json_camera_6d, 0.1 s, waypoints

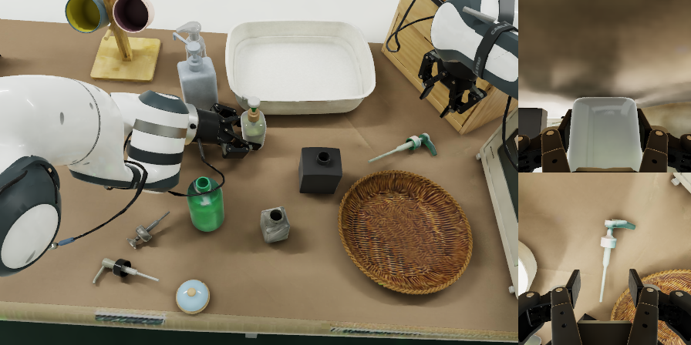R 370 -144 910, -8 50 86, 58 73 -36, 55. L -14 -88 1023, 80 9 60, -27 -83 48, 63. Camera 851, 4 -52 -86
{"right": {"position": [0.370, -0.144, 0.910], "rotation": [0.811, -0.471, 0.348, 0.580, 0.729, -0.364], "gripper": 0.055}, "left": {"position": [-0.014, -0.088, 1.023], "rotation": [-0.538, 0.544, 0.644, -0.269, -0.835, 0.480], "gripper": 0.063}}

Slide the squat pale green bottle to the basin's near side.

{"right": {"position": [0.372, -0.131, 0.926], "rotation": [0.859, -0.378, 0.346, 0.503, 0.751, -0.427], "gripper": 0.055}, "left": {"position": [-0.014, -0.088, 1.022], "rotation": [-0.539, 0.545, 0.642, -0.273, -0.834, 0.479], "gripper": 0.023}}
